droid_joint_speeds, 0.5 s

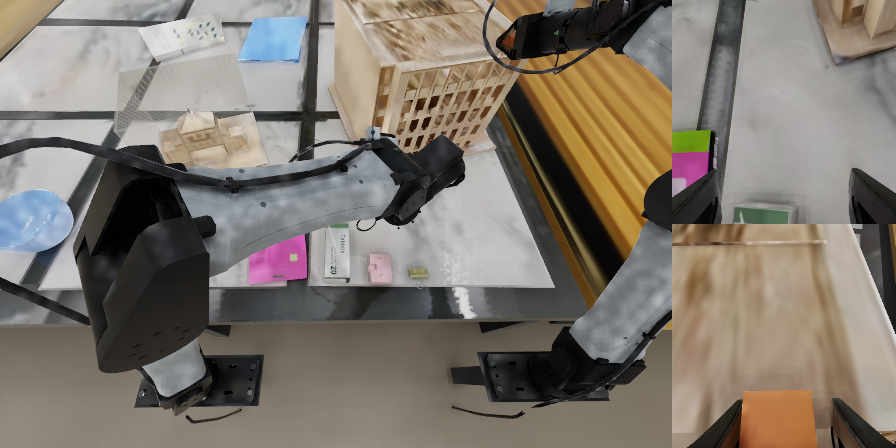R joints -2 120 119 -31 -14 -9, 600 -295 287, 83 20 -52, 24 -97 1, 41. L joints -56 110 88 -49 -42 -48, 329 19 149, 69 18 -70, 6 -98 -19, 63. Camera 5 75 574, 49 -2 -87, -1 -100 1

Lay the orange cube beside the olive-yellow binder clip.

[0.00, 0.01, 0.02, -0.02, 0.02, 0.00, 0.76, 0.00, 0.01, 0.02, -0.02, 0.00, -0.01, 0.34]
